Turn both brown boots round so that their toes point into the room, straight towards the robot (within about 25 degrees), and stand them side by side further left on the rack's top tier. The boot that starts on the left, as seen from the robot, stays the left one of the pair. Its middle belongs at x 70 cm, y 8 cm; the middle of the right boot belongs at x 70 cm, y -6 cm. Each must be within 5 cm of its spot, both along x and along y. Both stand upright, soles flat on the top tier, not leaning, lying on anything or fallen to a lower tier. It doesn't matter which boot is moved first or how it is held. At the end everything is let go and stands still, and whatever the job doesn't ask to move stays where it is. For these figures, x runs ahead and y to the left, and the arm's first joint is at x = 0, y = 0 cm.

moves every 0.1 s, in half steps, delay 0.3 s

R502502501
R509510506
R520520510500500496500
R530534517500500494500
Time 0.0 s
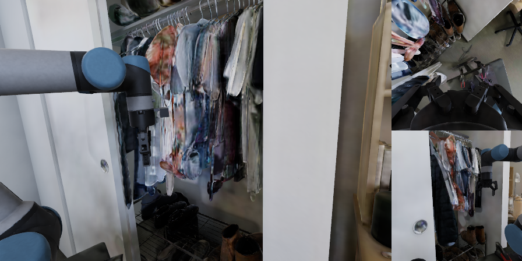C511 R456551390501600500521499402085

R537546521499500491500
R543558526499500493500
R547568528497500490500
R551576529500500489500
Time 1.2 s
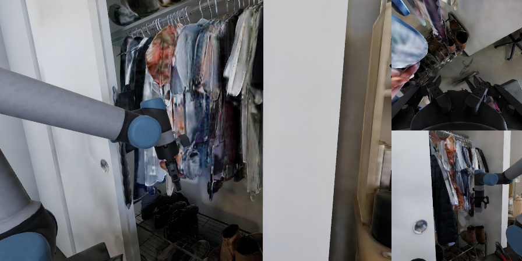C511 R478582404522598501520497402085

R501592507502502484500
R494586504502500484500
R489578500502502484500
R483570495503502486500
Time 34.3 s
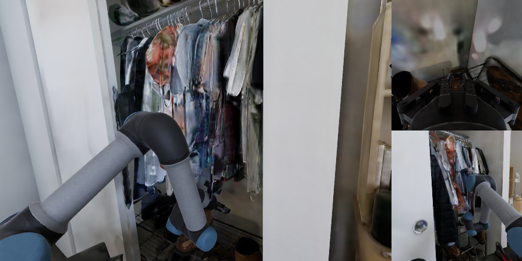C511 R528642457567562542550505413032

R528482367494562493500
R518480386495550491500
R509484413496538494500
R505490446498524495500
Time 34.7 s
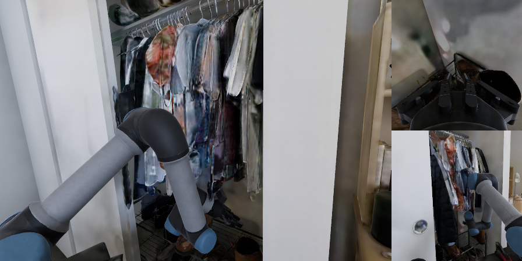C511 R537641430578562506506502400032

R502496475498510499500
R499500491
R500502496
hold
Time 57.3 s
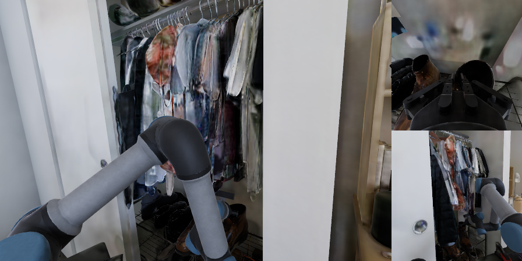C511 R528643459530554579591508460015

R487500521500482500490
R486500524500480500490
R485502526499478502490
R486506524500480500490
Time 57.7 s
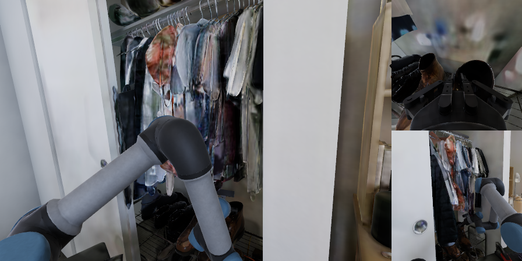C511 R526644464519554582596508472015

R486510523502480501490
R488518519502486501490
R490526513501490503490
R494522504
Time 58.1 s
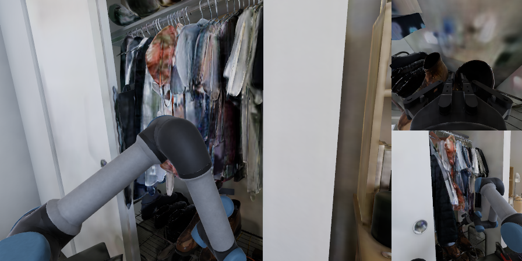C511 R524644468509555583598508484015

R495514502
R496508500500500500517
R496508500499500502517
R496508500499500502517
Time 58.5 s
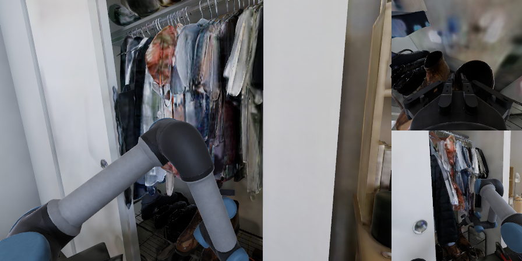C511 R523646470504554584599508490015

R496508498499500502508
R498504499
hold
hold
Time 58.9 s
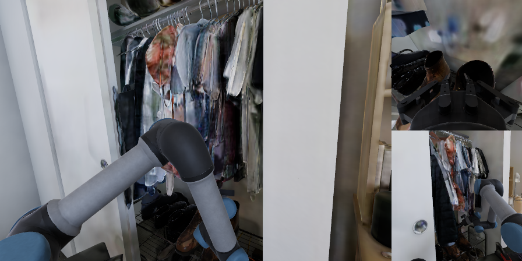C511 R523647470504554584599508490032

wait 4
R498482488507506499500
R499464476513512499500
R501446466520518498500
R504440463523518496500
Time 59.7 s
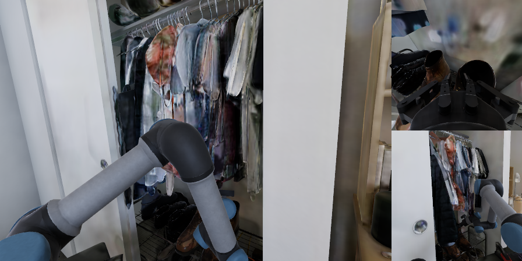C511 R522647470505554584599508489032

R503456476517512496500
R503478488507506499500
R503496499
R503496499
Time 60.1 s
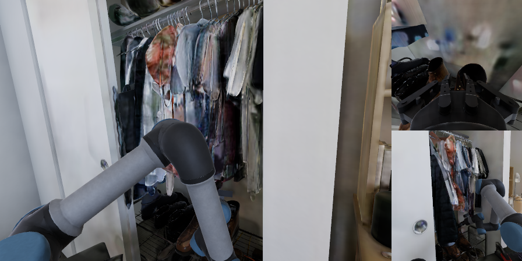C511 R522639465514544589598509481032

R503496499
R503496499
R503496499
R502496501
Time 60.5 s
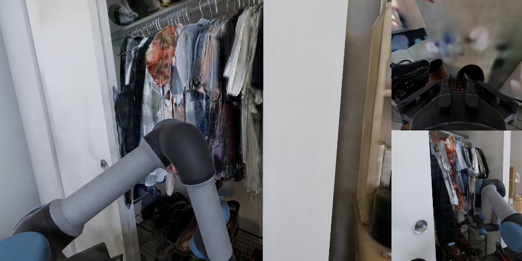C511 R522638464515543589597509479032

hold
R496498498498502499500
R486498498493508501500
R467496495486518503500
R451494489479528504500
R438488477474534505500
R433484464472538504500
R432478455476538501500
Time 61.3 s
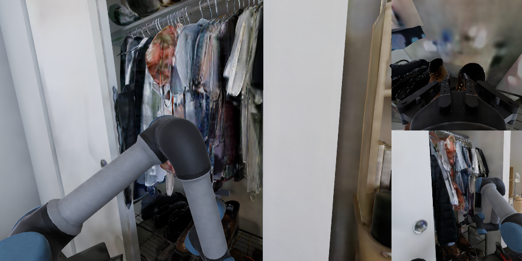C511 R520638463519546587596509475032

R437476448479536498500
R448478453486528497500
R466484467490518498500
R484492487496508498500
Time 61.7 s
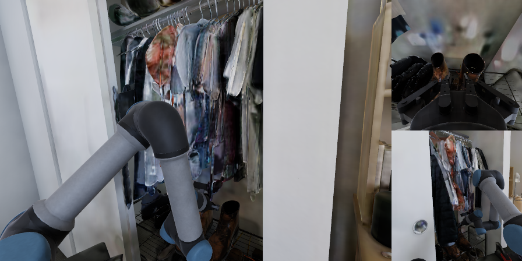C511 R507635456538561570586504450032

R496496498
hold
hold
hold
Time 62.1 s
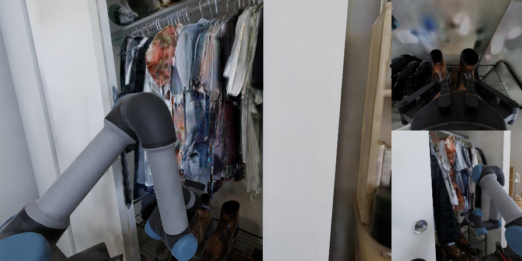C511 R502632451546564562580500441032

hold
hold
hold
hold
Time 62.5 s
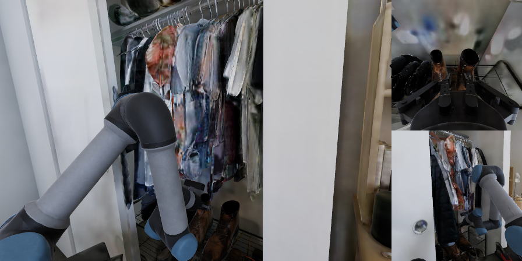C511 R502632451546564562580500441032

hold
hold
hold
hold
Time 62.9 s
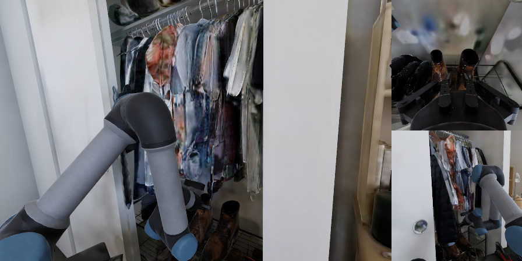C511 R502632451546564562580500441032

hold
hold
hold
hold
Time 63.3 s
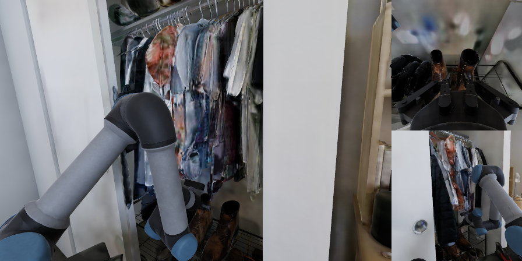C511 R502632451546564562580500441032

done
